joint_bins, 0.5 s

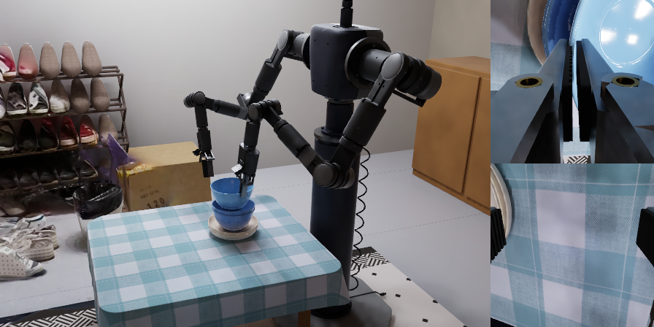R joints -75 65 86 -98 49 106 14, 437 -290 143, 1 37 -93, 0 -93 -37, 73. L joints -115 -96 153 -102 -24 103 -83, 400 27 192, 4 -25 -97, 17 -95 26, 2. Camera 997 1671 944, -33 -88 -34, -94 35 0

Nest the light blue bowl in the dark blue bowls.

128 128 128 128 128 128 128 254 146 127 123 141 146 113 144 119
